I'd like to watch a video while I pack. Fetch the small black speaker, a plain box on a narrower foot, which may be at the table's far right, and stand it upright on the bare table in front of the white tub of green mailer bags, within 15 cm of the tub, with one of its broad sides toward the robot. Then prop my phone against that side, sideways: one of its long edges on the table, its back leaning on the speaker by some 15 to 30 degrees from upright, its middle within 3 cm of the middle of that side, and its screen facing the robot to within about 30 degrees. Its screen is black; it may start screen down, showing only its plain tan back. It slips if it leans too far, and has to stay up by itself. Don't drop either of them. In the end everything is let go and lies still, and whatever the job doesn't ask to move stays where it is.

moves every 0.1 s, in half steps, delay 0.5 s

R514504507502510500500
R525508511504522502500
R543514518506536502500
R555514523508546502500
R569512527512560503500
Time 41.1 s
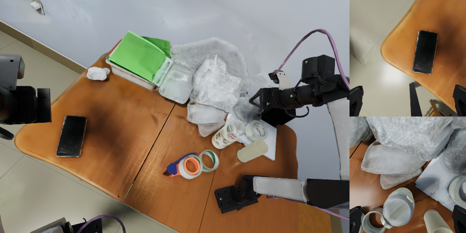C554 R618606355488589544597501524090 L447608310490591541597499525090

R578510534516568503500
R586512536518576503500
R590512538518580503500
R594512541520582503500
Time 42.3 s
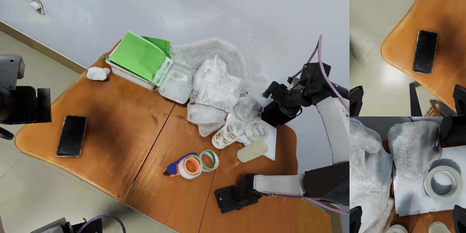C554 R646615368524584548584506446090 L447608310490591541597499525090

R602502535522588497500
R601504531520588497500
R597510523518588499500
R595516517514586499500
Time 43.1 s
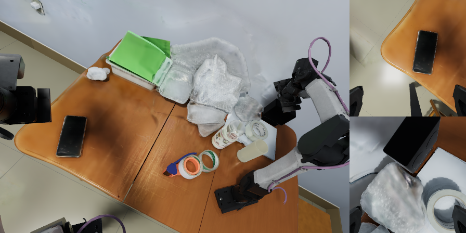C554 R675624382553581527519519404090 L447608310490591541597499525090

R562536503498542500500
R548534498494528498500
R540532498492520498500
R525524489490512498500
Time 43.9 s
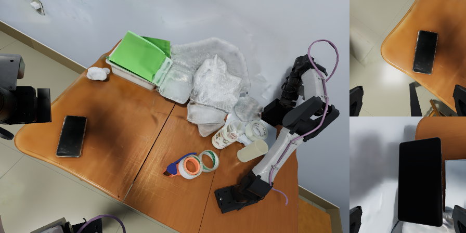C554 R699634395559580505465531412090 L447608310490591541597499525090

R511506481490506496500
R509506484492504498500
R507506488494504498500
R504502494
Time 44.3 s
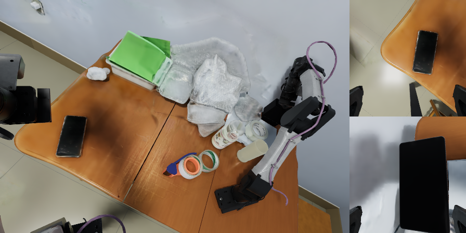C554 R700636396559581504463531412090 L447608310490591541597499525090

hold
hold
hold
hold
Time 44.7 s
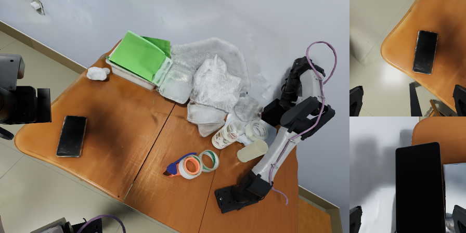C554 R701636394560580500462528412090 L447608310490591541597499525090

hold
R502510500498498502500
R504520500494496504500
R510538498492496506500
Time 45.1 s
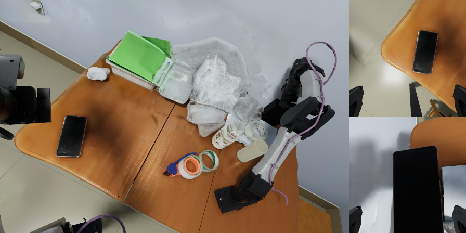C554 R702636393561580498461528412090 L447608310490591541597499525090

R516554497488494507500
R518562495488494507500
R516568495488494507500
R512568499490494507500
R508566502492494508500
R506554502494496506500
R502542502496496506500
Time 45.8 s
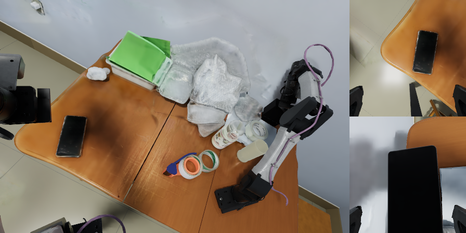C554 R703641393560580495461524411090 L447608310490591541597499525090

R500528502498496506500
R498520500498496506500
R498518500498496506500
R496518500498496506500
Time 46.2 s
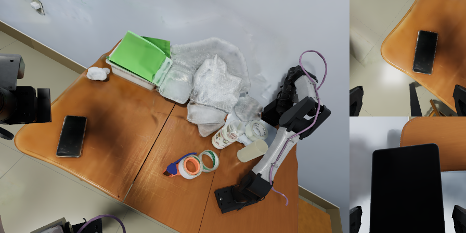C554 R706649392558581491461518410090 L447608310490591541597499525090

R496518500498496506500
R496518500498496506500
R496516500
R496512500
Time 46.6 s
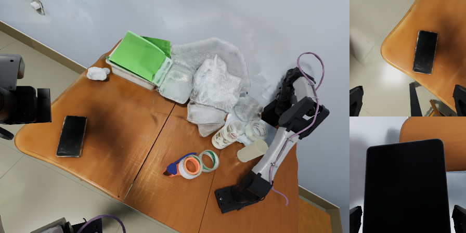C554 R707651392558581491461517409090 L447608310490591541597499525090

R498508500
hold
hold
hold
hold
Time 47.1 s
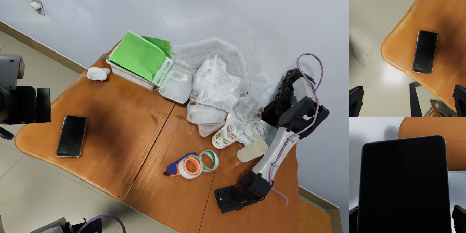C554 R706653392557582491462516409090 L447608310490591541597499525090

R496494492496502500500
R493492484492502502500
R493492484490502504500
R493488482490500504500
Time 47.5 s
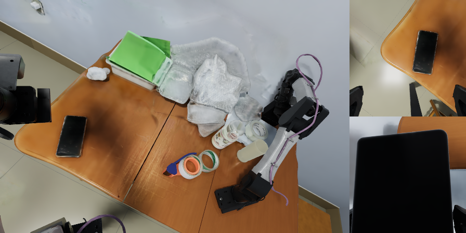C554 R706654392556582491463515408090 L447608310490591541597499525090

R497488488492500502460
R496488490494502500460
R496490490494502500474
R498490492496502500478
R496490490496502500478
R496492490496502500478
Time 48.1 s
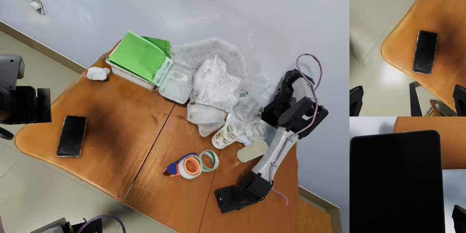C554 R705654390555583488463512408080 L447608310490591541597499525090

R503456488500502492490
R511422487505504486490
R515392485511504483490
R517362483515504477490
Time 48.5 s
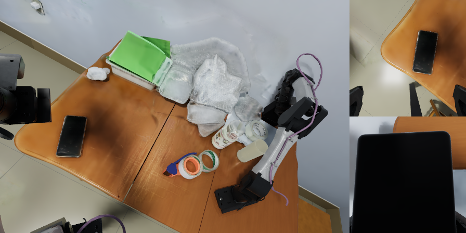C554 R705654390554583488463511408068 L447608310490591541597499525090

R515338489525500473490
R507312484529496471490
R487288483532484468490
R471282487534474464490
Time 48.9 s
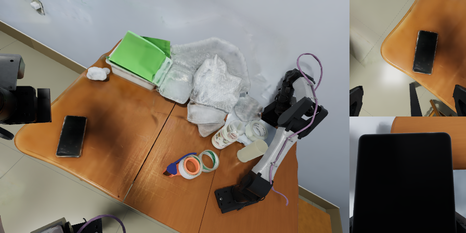C554 R705653389553583485463508408067 L447608310490591541597499525090

R447294481530458465490
R429310484526448465490
R411324486524438467490
R405330487522432469490
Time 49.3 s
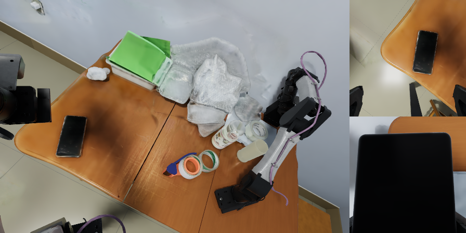C554 R704647386554583486463508407067 L447608310490591541597499525090

R399338487519430471490
R397344487517430475490
R391358487515430479490
R385374482509432482490
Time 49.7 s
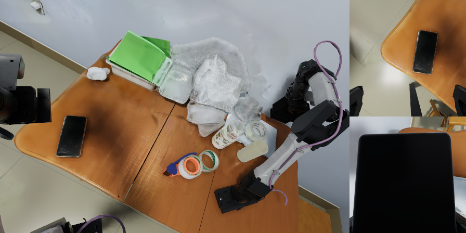C554 R693628378559581499483511402067 L447608310490591541597499525090

R379388484507432484490
R374396488507432486490
R372400494508430490490
R370396500514432495490
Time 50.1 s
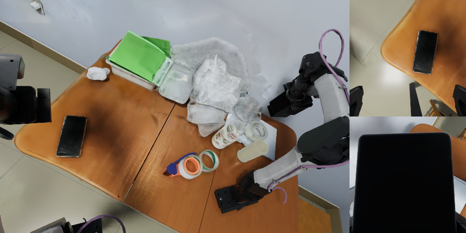C554 R674613373558579519519509402067 L447608310490591541597499525090

R370396504520432497490
R368402502524432499490
R366414503526432501490
R366420505528432503490
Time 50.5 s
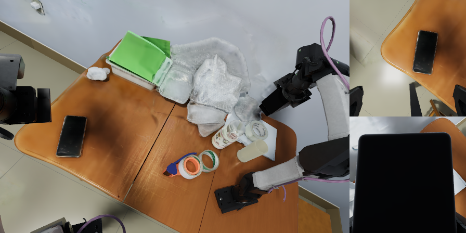C554 R652606370549581530554499416067 L447608310490591541597499525090

R363422513534432508490
R361422519540432510490
R357426523543432514490
R353430527545430516490
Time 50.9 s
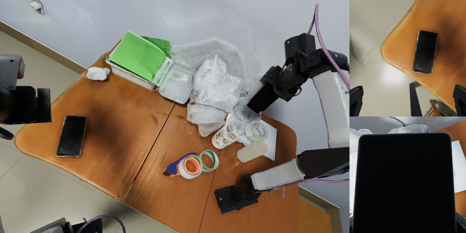C554 R629601369535585540581494441067 L447608310490591541597499525090

R353440525543430518490
R353446525541428520490
R351450525541428522490
R347450525541426524490
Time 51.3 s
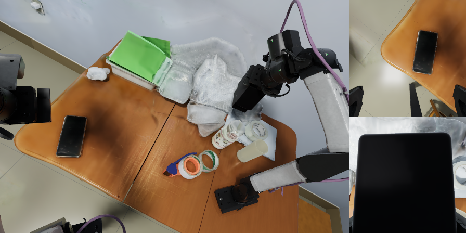C554 R608602368519587546596493474067 L447608310490591541597499525090

R343454526541424526490
R336458528539424526490
R334466530539422526490
R330468528537422528490
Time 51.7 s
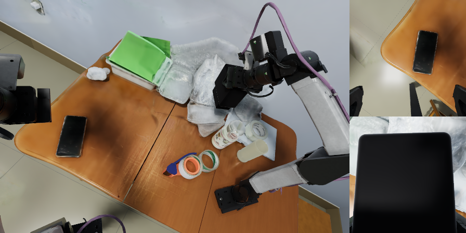C554 R587605366499587550600496509067 L447608310490591541597499525090

R331466524537420530490
R331460522536418532490
R331456520536418534490
R331450518534416536490
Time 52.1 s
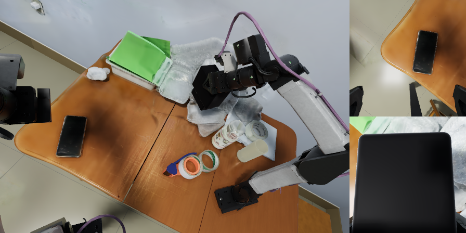C554 R569611365480586547590497543067 L447608310490591541597499525090

R329442516534416538490
R327434512534414542490
R334436504530416542490
R342444496526416539490
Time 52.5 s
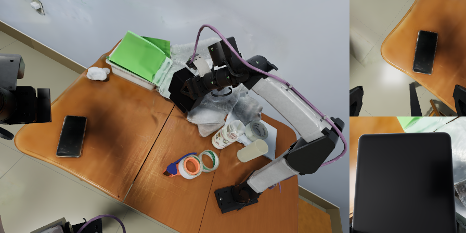C554 R551622364466587535570499572067 L447608310490591541597499525090

R358454491522424537490
R375464486516432535490
R392466489516446535490
R402466493514456537490
